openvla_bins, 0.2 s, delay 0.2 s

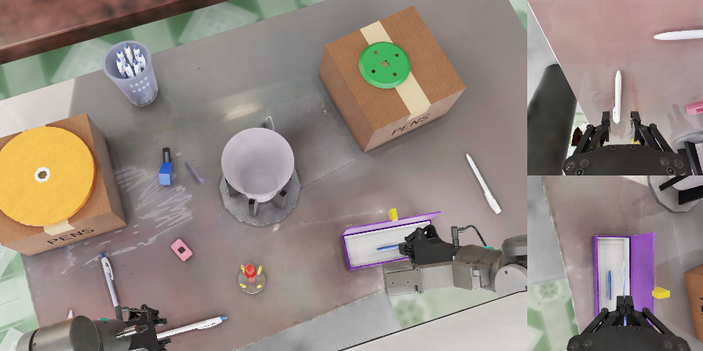R 232 120 949, -41 -5 91, -16 -98 -13, 1. L -168 260 953, 33 18 93, -25 -93 27, 25. Camera 1045, 0 -28 -96

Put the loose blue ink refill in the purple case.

128 131 137 128 128 128 0 128 128 128 128 128 128 90
